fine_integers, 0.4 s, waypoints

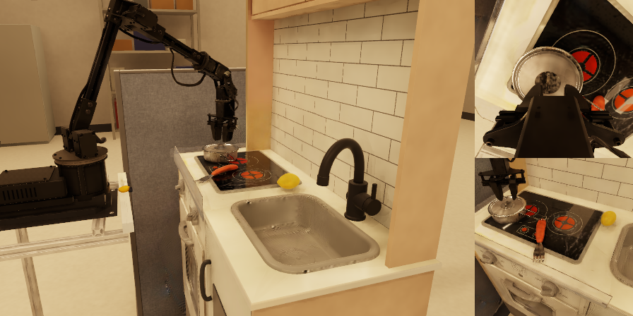R 330 151 66, -1 -1 -100, 53 -85 0, 27. Camera 74 -732 287, 30 91 -29, 95 -32 0
32970,15120,6598,30161,8635,-177,2712

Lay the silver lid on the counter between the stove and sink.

32754,15839,4312,30285,8425,-141,2579
